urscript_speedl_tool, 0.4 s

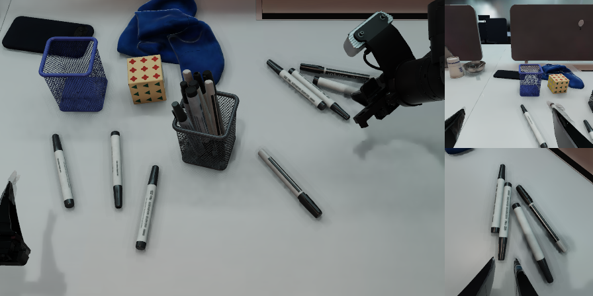R 194 619 486, -44 77 46, 73 1 68, 21. L -304 528 275, 4 1 100, 100 -1 -4, 88. Camera 687, -2 85 53, 100 2 0

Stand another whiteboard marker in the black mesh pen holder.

speedl(in_tool([-0.026, -0.016, 0.059, -0.05, 0.03, 0.07]), a=5) # right
rq_move(194) # right
speedl(in_tool([0.000, 0.000, 0.000, 0.00, 0.00, 0.00]), a=5) # left
rq_move(0) # left
